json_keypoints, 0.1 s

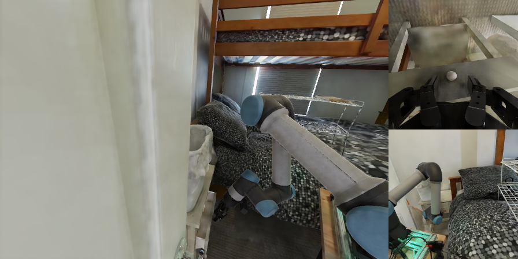R 510 33 -224, 38 35 -86, -39 90 19, 46. Camera 260 558 456, 59 -73 -34, -77 -63 4
{"arm": {"points": [463.8, -8.9, -121.5, 522.4, 3.1, -230.6, 496.7, 62.3, -218.1]}}

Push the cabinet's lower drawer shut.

{"arm": {"points": [474.8, -1.2, -127.6, 538.3, 12.1, -233.9, 512.0, 71.3, -221.7]}}
